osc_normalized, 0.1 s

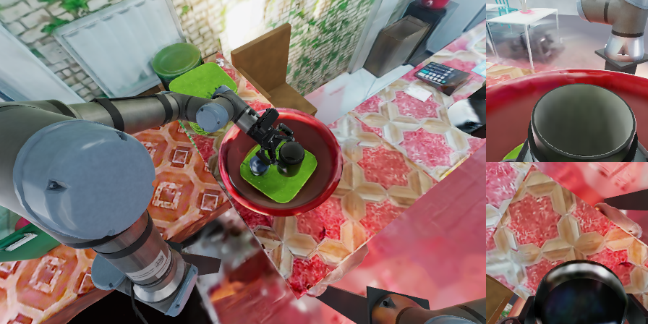R 391 -336 626, 2 9 -100, -99 17 0, 82. L 408 -30 353, -37 -81 -45, -91 42 -1, 85. Camera 72 3 962, 43 18 -88, 20 -97 -10

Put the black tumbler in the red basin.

[0.000, 0.000, 0.000, 0.000, 0.000, 0.000, 0.05, 0.000, 0.000, -0.032, 0.000, 0.000, 0.000, -0.03]
